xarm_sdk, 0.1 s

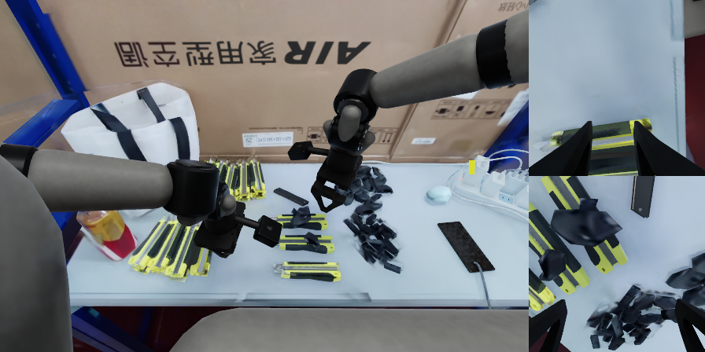R 447 -95 103, -1 0 -100, 87 -49 -1, 88. L 336 135 65, 0 0 -100, -97 23 0, 33. Base. Camera 66 60 550, 70 -1 -72, 0 -100 1
right.set_servo_cartesian([447.1, -95.4, 103.5, -179.5, 0.1, 60.9])
right.set_gripper_position(835)
left.set_servo_cartesian([335.9, 134.5, 65.4, 179.8, -0.2, -103.5])
left.set_gripper_position(307)
base.move(0.0, 0.0, 0.0)

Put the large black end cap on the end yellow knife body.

right.set_servo_cartesian([448.3, -95.6, 107.2, -179.6, -0.3, 61.0])
right.set_gripper_position(840)
left.set_servo_cartesian([336.0, 134.6, 65.4, 179.8, -0.2, -103.5])
left.set_gripper_position(316)
base.move(-0.2, -0.2, 0.0)
